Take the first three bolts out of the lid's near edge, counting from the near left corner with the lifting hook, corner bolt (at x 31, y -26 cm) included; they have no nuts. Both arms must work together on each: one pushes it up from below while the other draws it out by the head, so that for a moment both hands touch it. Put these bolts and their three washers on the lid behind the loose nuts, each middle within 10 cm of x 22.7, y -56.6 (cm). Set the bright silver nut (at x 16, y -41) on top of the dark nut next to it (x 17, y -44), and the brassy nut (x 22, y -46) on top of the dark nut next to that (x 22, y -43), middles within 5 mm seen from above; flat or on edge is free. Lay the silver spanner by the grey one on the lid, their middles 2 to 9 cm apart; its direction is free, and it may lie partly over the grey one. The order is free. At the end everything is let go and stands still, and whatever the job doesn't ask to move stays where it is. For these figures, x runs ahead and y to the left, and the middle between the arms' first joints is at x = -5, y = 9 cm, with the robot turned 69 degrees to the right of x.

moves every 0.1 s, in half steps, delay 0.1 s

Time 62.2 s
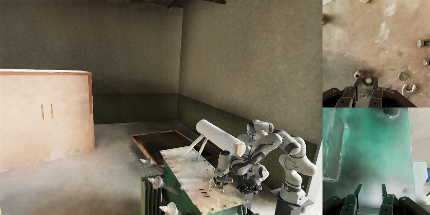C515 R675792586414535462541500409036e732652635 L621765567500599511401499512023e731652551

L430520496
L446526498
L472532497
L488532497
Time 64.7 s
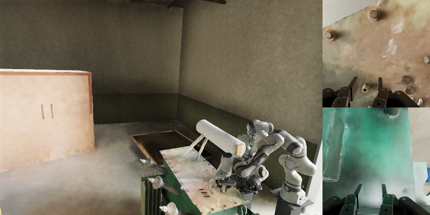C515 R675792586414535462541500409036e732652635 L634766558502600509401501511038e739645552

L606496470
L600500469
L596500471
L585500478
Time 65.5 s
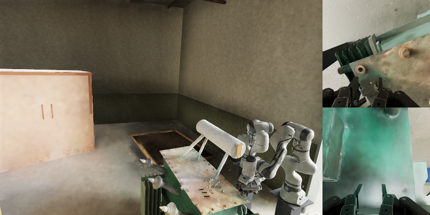C515 R675792586414535462541500409036e732652635 L670766546502599510401501511038e762632564

L527518493
L510518497
L502514500
L496506502
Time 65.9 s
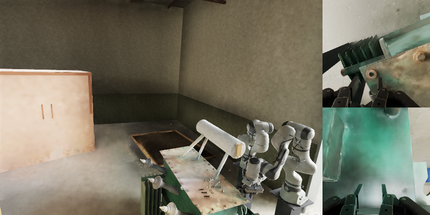C515 R675792586414535462541500409036e732652635 L673769545501599510401500511038e763632566

L496502500
L496500500
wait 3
L500510502
L500520504
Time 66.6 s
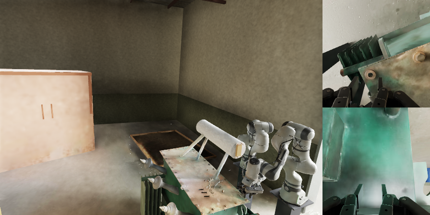C515 R675792586414535462541500409036e732652635 L673769545501599511401500511038e762632564

L502530504
L500532504
L500522502
L500512502
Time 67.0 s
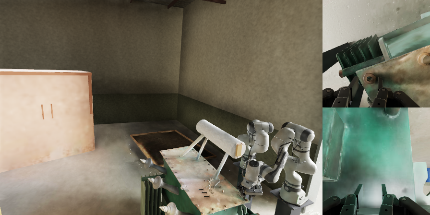C515 R675792586414535462541500409036e732652635 L673775546501599511401500511038e760633562

L500504500
L500504500
L500504500500500500463
L500504500500500500463
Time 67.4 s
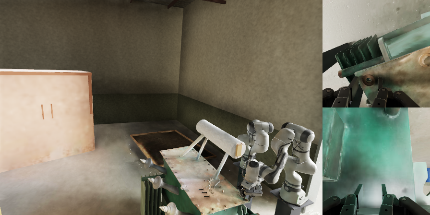C515 R675792586414535462541500409036e732652635 L673776546501599511401500511034e759633561

L500502500500500500466
L504500502500502500476
L504502502502502500487
L504502502
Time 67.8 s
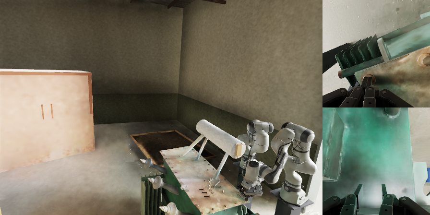C515 R675792586414535462541500409036e732652635 L673775546501599510401500512000e759633561

hold
hold
hold
hold
L504500500500500500537
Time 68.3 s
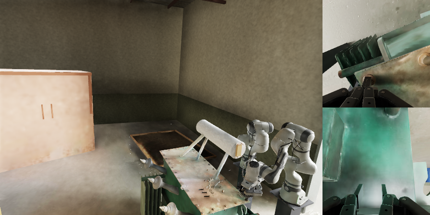C515 R675792586414535462541500409036e732652635 L673775546501599511401500512000e759633561

L502498500500500500537
L502498500500500500534
L500496500500500500524
L500486500500500500514
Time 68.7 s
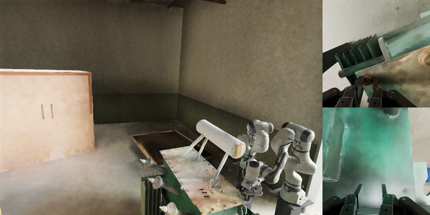C515 R675792586414535462541500409036e732652635 L674775546501599511401500512033e760633562

L498474500
L498466498
L498466498
L498478496
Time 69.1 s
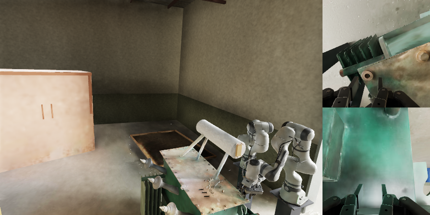C515 R675792586414535462541500409036e732652635 L674770546501599511401500512038e762632565

L496486496
L496494498
L496494498
L496496500
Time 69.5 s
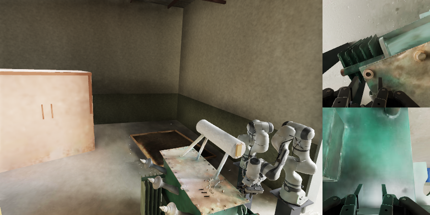C515 R675792586414535462541500409036e732652635 L674769545501599511401500512038e763632566

L496496500
L496496500
L496496500
hold
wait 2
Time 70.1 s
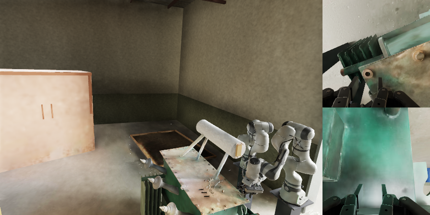C515 R675792586414535462541500409036e732652635 L673768545501599511401500512038e763632565

hold
L504510500
L508522503
L508534501498498500500
L506536501
L502524500
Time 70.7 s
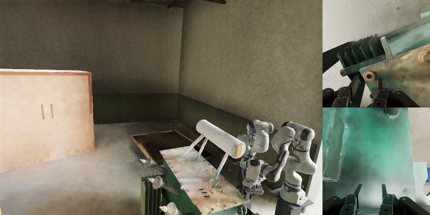C515 R675792586414535462541500409036e732652635 L675774546502599511401500511038e762632564

L500514500
L500506498
L500506498
L500506498498500500463
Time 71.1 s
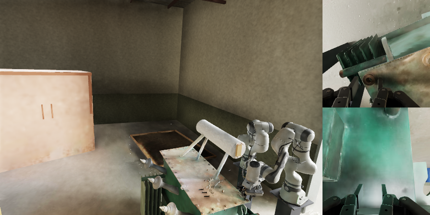C515 R675792586414535462541500409036e732652635 L675776546501599511401500511038e760633562

L500504498498500500463
L500502498500500500466
L502502500500500500476
L502502500500500500477
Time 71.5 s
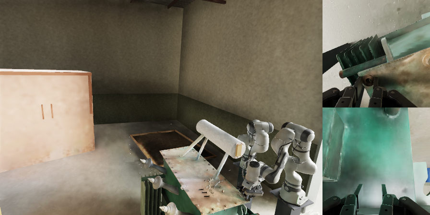C515 R675792586414535462540500409036e732652635 L675776546501599510401500511024e761633562

L502502500500500500477
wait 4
L502488500
L502474500
L475450505
L450434510
L413450520
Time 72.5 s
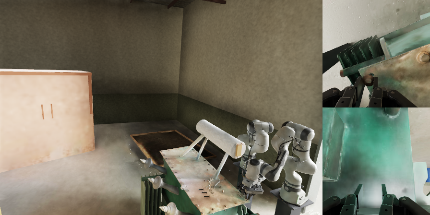C515 R675792586414535462540500409036e732652635 L670768547501599510401500511024e760633562

L399472521
L387496523
L387496521
L389492519
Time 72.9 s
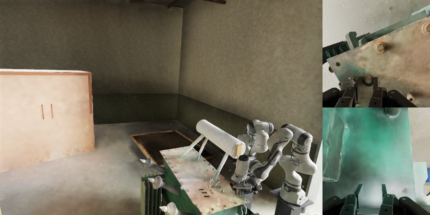C515 R675792586414535462540500409036e732652635 L649765552501599511401500511024e750639555

L387492521
L391496520
L395498518
L408504514
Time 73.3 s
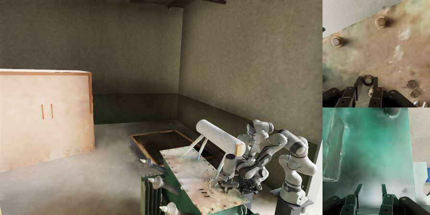C515 R675792586414535462540500409036e732652635 L627765556501599511401500511024e736649548

L416508512
L435520509
L449526506
L473530503
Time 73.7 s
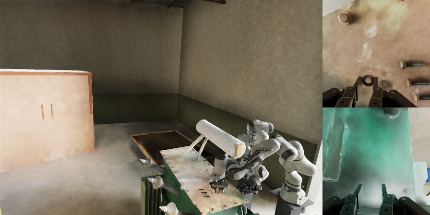C515 R675792586414535462540500409036e732652635 L614770559502599511401500511024e725659547

L488528501
L496516498
L496508498
hold
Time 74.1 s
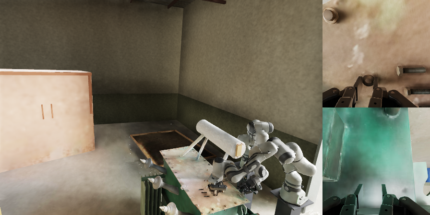C515 R675792586414535462540500409036e732652635 L613775559502599511401501511024e722663547

L496498500
L496496500500500502514
L496496500500500502514
L498494500500500502514
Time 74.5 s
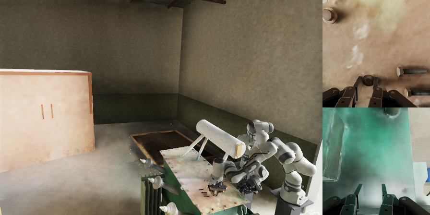C515 R675792586414535462540500409036e732652635 L613776559502599511401501511031e722663547

L498494500498500500506
L498494500
hold
hold
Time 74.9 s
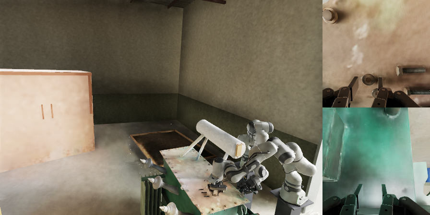C515 R675792586414535462540500409036e732652635 L612775559502599510401500512038e722663547

hold
hold
hold
L500488500
L500474500
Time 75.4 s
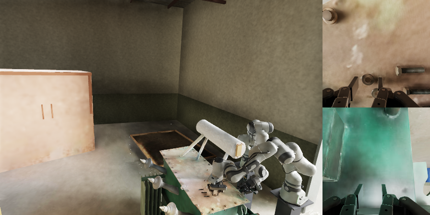C515 R675792586414535462540500409036e732652635 L612775559502600510401501511038e723662547

L509444509504508500500
L518422520510516499500
L529420530514524498500
L534432534515528496500
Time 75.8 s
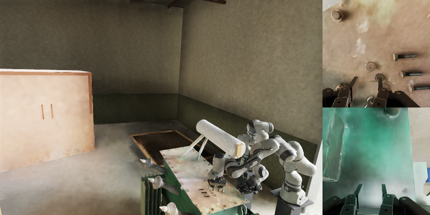C515 R675792586414535462540500409036e732652635 L615761562503599515402500522038e726658547

L532450538515528496500
L528456535513526495500
L521464525511520495500
L518470520509516495500
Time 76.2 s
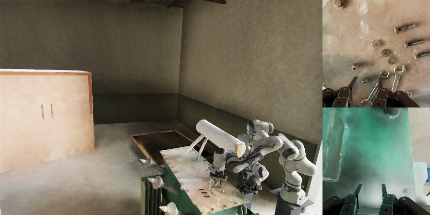C515 R675792586414535462540500409036e732652635 L620752569510597522408501539038e729655547

L513480514506512499500
L507488509504506498500
L506496503
L504498502
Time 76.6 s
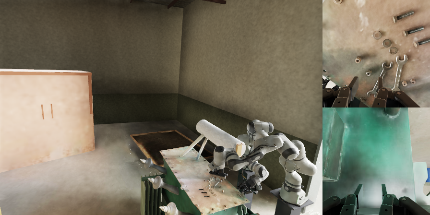C515 R675792586414535462540500409036e732652635 L622749571513596524410501544038e729655547

hold
hold
hold
hold
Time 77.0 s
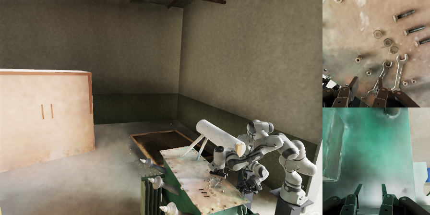C515 R675792586414535462540500409036e732652635 L622749571513596524410501544038e729655547

hold
hold
hold
hold
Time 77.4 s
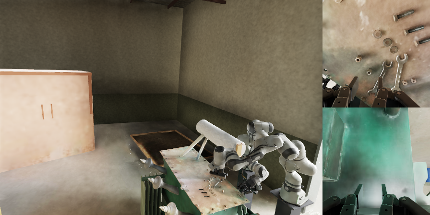C515 R675792586414535462540500409036e732652635 L622749571513596524410501544038e729655547

hold
hold
hold
hold
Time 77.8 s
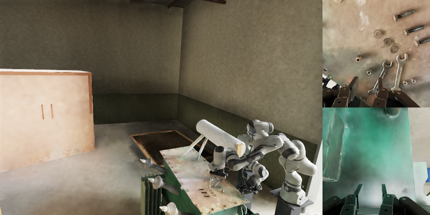C515 R675792586414535462540500409036e732652635 L622749571513596524410501544038e729655547

done
